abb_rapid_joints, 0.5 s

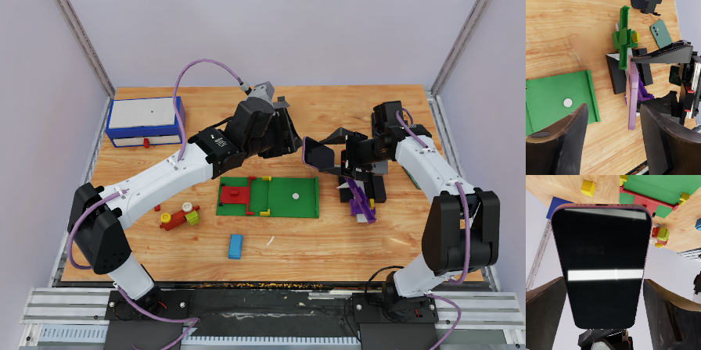R joints 6 89 67 -43 -36 101, 335 -138 184, 28 63 -73, -95 5 -31, 70. L joints -47 93 83 -22 -8 -43, 327 -46 256, 67 -53 -52, -23 -82 53, 45. Camera -196 -4 958, 52 2 -85, 1 -100 -2
T_ROB_R: MoveAbsJ [6.0,88.6,66.8,-42.7,-36.4,101.4], vmax, fine, tool0;
T_ROB_R: g_MoveTo 69.8;
T_ROB_L: MoveAbsJ [-47.1,92.7,83.0,-22.0,-7.8,-42.9], vmax, fine, tool0;
T_ROB_L: g_MoveTo 45.3;

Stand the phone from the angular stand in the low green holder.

T_ROB_R: MoveAbsJ [6.0,88.6,66.8,-43.0,-36.4,101.5], vmax, fine, tool0;
T_ROB_R: g_MoveTo 29.6;
T_ROB_L: MoveAbsJ [-47.9,93.1,84.4,-21.4,-7.2,-43.4], vmax, fine, tool0;
T_ROB_L: g_MoveTo 44.4;
